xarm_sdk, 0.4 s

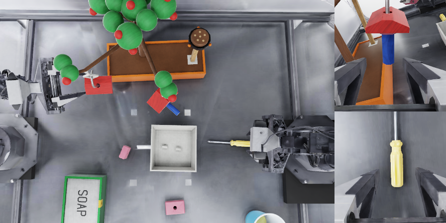R 16 -261 72, 2 43 -90, 100 -5 -1, 40. L 171 209 146, 7 -100 2, -94 -8 -32, 41. Camera -6 -5 883, 14 -2 -99, 0 -100 2
right.set_servo_cartesian([16.1, -260.7, 71.5, -179.6, -25.5, 87.0])
right.set_gripper_position(602)
left.set_servo_cartesian([171.1, 209.2, 146.2, -87.0, -71.1, -178.6])
left.set_gripper_position(606)

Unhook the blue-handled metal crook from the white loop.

right.set_servo_cartesian([15.4, -257.7, 74.5, -179.4, -26.1, 86.7])
right.set_gripper_position(603)
left.set_servo_cartesian([169.7, 176.6, 145.8, -88.8, -71.3, -177.7])
left.set_gripper_position(598)
